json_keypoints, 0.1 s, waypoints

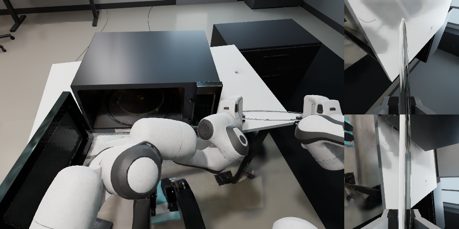R 474 -588 228, 77 4 -63, 63 -7 77, 6. L 553 -397 180, 46 -76 -46, 64 -7 77, 6. Camera 11 -8 854, 67 -10 -74, -15 -99 0
{"right": {"points": [381.3, -593.4, 303.5, 465.9, -587.5, 217.6, 482.4, -589.4, 237.6]}, "left": {"points": [497.7, -306.1, 234.5, 561.5, -398.3, 189.9, 545.0, -396.4, 169.9]}}

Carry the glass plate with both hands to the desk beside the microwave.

{"right": {"points": [383.3, -593.9, 295.0, 469.8, -589.0, 211.4, 482.5, -590.3, 226.8]}, "left": {"points": [498.9, -306.0, 225.7, 560.9, -398.1, 179.2, 548.3, -396.6, 163.8]}}
